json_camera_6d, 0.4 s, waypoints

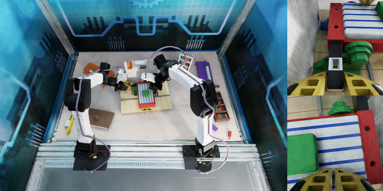R 41 -50 978, -49 42 76, 0 -87 49, 0. L -95 -67 1030, 89 16 43, 10 85 -52, 16. Camera 942, -2 -48 -88
{"right": {"position": [0.041, -0.050, 0.978], "rotation": [-0.870, -0.243, -0.429, 0.004, -0.874, 0.487], "gripper": 0.000}, "left": {"position": [-0.095, -0.067, 1.030], "rotation": [0.454, -0.505, -0.734, 0.099, 0.847, -0.522], "gripper": 0.016}}

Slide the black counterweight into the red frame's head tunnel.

{"right": {"position": [0.043, -0.044, 0.985], "rotation": [-0.888, -0.231, -0.399, 0.007, -0.872, 0.489], "gripper": 0.000}, "left": {"position": [-0.087, -0.067, 1.031], "rotation": [0.454, -0.490, -0.744, 0.088, 0.856, -0.509], "gripper": 0.015}}
